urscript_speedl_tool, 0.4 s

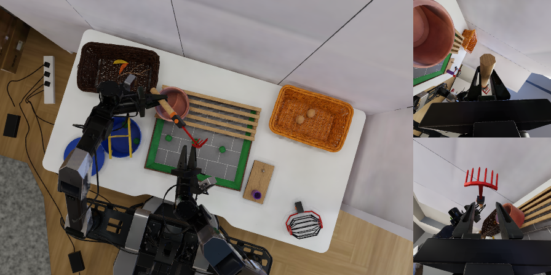R -55 1119 2, 11 -15 98, 51 86 7, 46. L -141 1142 167, 94 28 18, 17 -87 45, 19. Camera 1415, 0 100 4, 100 0 0

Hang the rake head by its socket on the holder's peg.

speedl(in_tool([-0.097, -0.026, 0.080, -0.21, 0.58, 0.17]), a=5) # right
rq_move(136) # right
speedl(in_tool([-0.001, -0.001, 0.001, 0.00, 0.00, 0.00]), a=5) # left
rq_move(254) # left
